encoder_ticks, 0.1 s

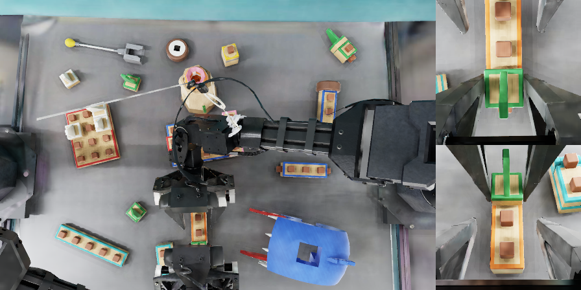R joints -9 42 -11 54 82 -122, -89 16 63, -82 -5 -57, -5 100 -1, 50. L joints -29 38 -16 26 70 -129, -150 13 46, 49 2 -87, 6 -100 1, 30. Camera -13 -23 721, 12 0 -99, 2 -100 0
1941,2526,1917,2666,2983,663,50,1722,2484,1867,2345,2848,585,30

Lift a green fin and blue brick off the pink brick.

1943,2525,1918,2666,2982,663,49,1719,2482,1868,2345,2849,584,0
